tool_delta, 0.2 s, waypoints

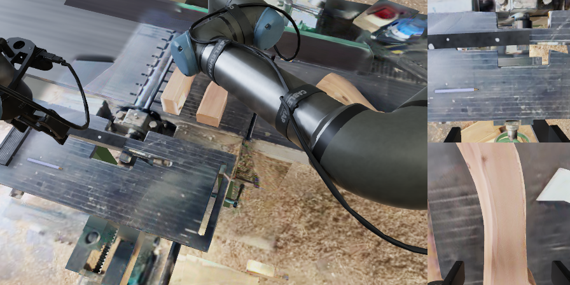R 21 687 572, 0 100 -1, 90 -1 -44, 88. L -346 535 298, 0 100 0, 95 0 -31, 87. Camera 738, 0 89 46, 100 0 0

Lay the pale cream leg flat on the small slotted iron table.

R498522440500501497500 L500500500500500500501
